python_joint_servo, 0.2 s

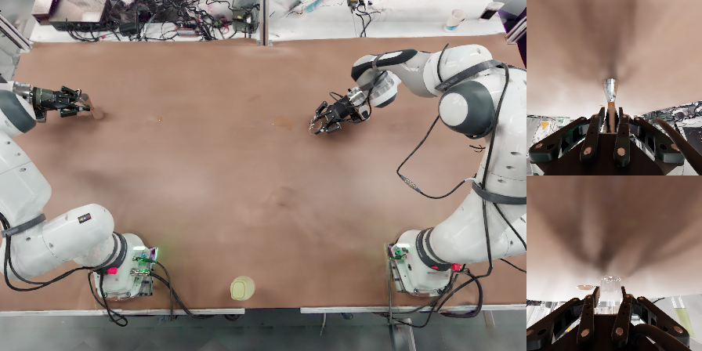R joints 9 39 7 -110 62 121 36, 495 -195 33, -29 77 -57, -94 -35 0, 44. L joints 28 51 13 -80 -57 91 -37, 588 753 78, 15 -80 -57, 98 19 0, 29. Camera -84 22 1047, 34 0 -94, -1 -100 0
right.servo_j([0.153, 0.686, 0.125, -1.918, 1.090, 2.117, 0.630])
right.gripper.move(0.044)
left.servo_j([0.494, 0.898, 0.234, -1.394, -0.995, 1.582, -0.654])
left.gripper.move(0.029)

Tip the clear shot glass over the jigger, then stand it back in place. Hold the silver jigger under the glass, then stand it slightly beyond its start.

right.servo_j([0.149, 0.685, 0.125, -1.918, 1.091, 2.109, 0.630])
right.gripper.move(0.004)
left.gripper.move(0.000)
